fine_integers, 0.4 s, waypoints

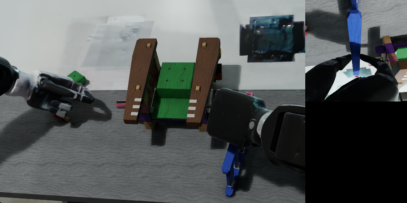R 379 -144 95, 49 -10 -87, 22 97 2, 13, tips 3 93 172, 5 131 183, -7 91 119, -28 92 121, -46 95 119. L 456 151 84, -20 -96 -18, 70 -1 -71, 4, tips 14 111 162, 16 142 167, 22 103 108, 41 105 108, 58 110 105. Camera -27 -184 720, 58 25 -77, 16 -97 -19
37911,-14411,9458,2980,26013,-557,1345,270,9258,17168,519,13110,18320,-735,9055,11913,-2752,9233,12149,-4588,9497,11929,45578,15113,8365,10153,19273,-17443,376,1361,11086,16159,1581,14198,16734,2173,10276,10794,4125,10535,10843,5792,10991,10464

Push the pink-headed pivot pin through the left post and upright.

38059,-14434,9310,3071,25922,-580,0,271,9252,17170,520,13101,18317,-735,9057,11908,-2752,9233,12148,-4588,9497,11928,45575,15121,8358,10164,19280,-17437,220,1361,11078,16162,1581,14206,16737,2173,10276,10793,4125,10536,10842,5792,10992,10464
